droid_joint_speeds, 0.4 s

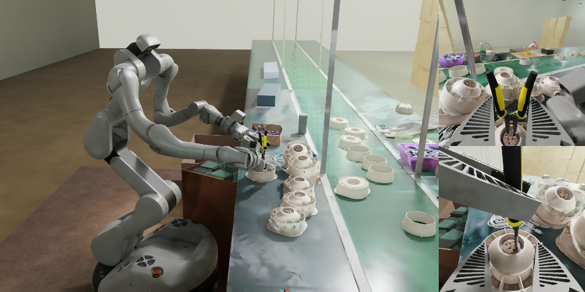R joints -13 -23 -47 -65 18 -5 59, 546 116 52, 6 88 -46, 100 -7 0, 94. L joints 71 12 12 -142 -13 48 12, 555 114 159, 92 -18 -35, -19 -98 1, 69. Camera 970 -1673 824, -32 88 -34, 94 34 0

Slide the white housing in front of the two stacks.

[0.00, 0.00, 0.00, 0.00, 0.00, 0.00, 0.00, 0.41, -0.04, 0.36, -0.39, 0.12, -0.29, -0.12, -0.67, 0.48]
